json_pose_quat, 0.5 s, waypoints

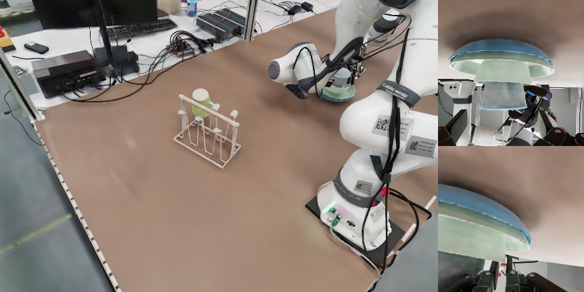R 346 -55 66, -52 72 -46, -72 -66 -21, 13. L 413 84 108, -14 -94 -33, 99 -14 -2, 88. Camera -56 1150 762, 48 -47 -74, -63 -77 7
{"right": {"position": [0.346, -0.055, 0.066], "rotation": [0.289, -0.802, 0.293, 0.433], "gripper": 0.013}, "left": {"position": [0.413, 0.084, 0.108], "rotation": [0.376, 0.612, 0.537, -0.443], "gripper": 0.088}}

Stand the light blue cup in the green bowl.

{"right": {"position": [0.389, -0.119, 0.124], "rotation": [0.288, -0.801, 0.297, 0.433]}, "left": {"position": [0.407, 0.090, 0.115], "rotation": [0.379, 0.619, 0.522, -0.449]}}
